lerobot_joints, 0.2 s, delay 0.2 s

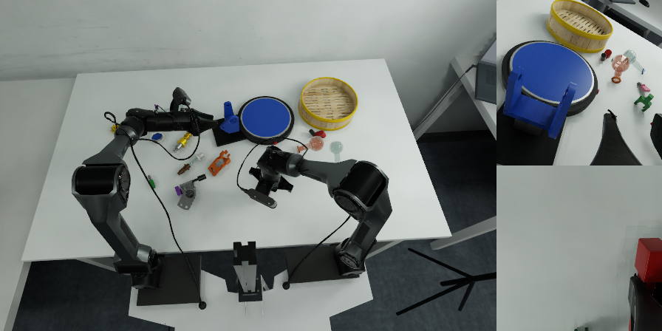R joints 45 102 -59 -7 51 -99, 231 -88 39, 9 -6 -99, 50 86 -1, 7. L joints -1 106 -72 -77 65 92, 402 90 192, 24 -88 -40, -86 -39 34, 29. Camera -144 -4 924, 46 -1 -89, -6 -100 -1
{"right_j1.pos": 45.0, "right_j2.pos": 102.0, "right_j3.pos": -59.1, "right_j4.pos": -7.1, "right_j5.pos": 50.7, "right_j6.pos": -98.6, "right_grip.pos": 7, "left_j1.pos": -1.0, "left_j2.pos": 105.9, "left_j3.pos": -71.9, "left_j4.pos": -77.2, "left_j5.pos": 64.8, "left_j6.pos": 91.9, "left_grip.pos": 29}

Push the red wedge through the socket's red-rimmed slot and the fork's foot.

{"right_j1.pos": 44.8, "right_j2.pos": 101.4, "right_j3.pos": -59.6, "right_j4.pos": -6.6, "right_j5.pos": 51.1, "right_j6.pos": -99.0, "right_grip.pos": 0, "left_j1.pos": -1.0, "left_j2.pos": 105.9, "left_j3.pos": -71.9, "left_j4.pos": -77.2, "left_j5.pos": 64.8, "left_j6.pos": 91.9, "left_grip.pos": 30}
